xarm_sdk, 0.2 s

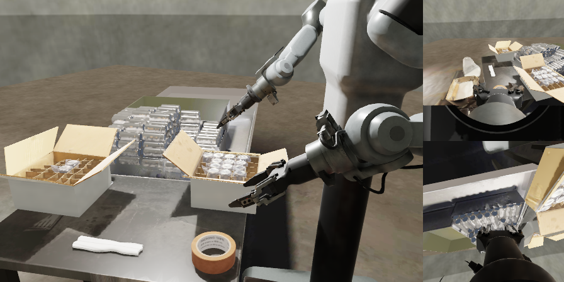R 403 -308 136, 71 -2 -71, 16 98 12, 41. L 300 328 206, 79 -23 -56, -29 -96 -1, 89. Camera 283 920 553, 12 -92 -36, -99 -12 0
right.set_servo_cartesian([402.7, -308.4, 135.5, 170.2, 44.3, 164.0])
right.set_gripper_position(388)
left.set_servo_cartesian([300.2, 328.0, 205.6, -179.0, -55.8, -17.5])
left.set_gripper_position(850)

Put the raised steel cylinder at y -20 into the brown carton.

right.set_servo_cartesian([409.5, -306.3, 130.7, 174.1, 44.7, 168.2])
right.set_gripper_position(371)
